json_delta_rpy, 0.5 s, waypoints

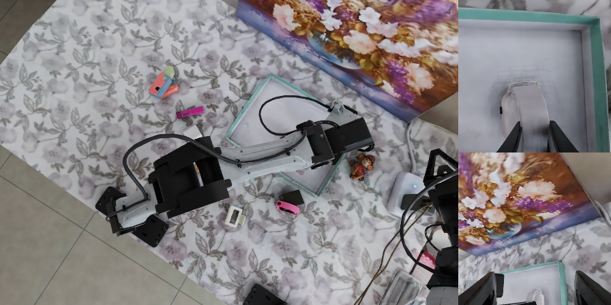R 443 -278 250, 83 37 -42, 1 -76 -65, 58. L 442 -98 62, 48 -15 -86, -4 -99 15, 19. Camera 161 21 769, 16 11 -98, 53 -85 -1

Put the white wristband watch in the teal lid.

{"right": {"position": {"x": -0.1, "y": 0.0, "z": -0.3}, "rotation": {"roll": 0.0, "pitch": 0.1, "yaw": -0.1}}, "left": {"position": {"x": 4.2, "y": -0.2, "z": -5.8}, "rotation": {"roll": 0.1, "pitch": -0.9, "yaw": 0.5}, "grip": 0.00}}
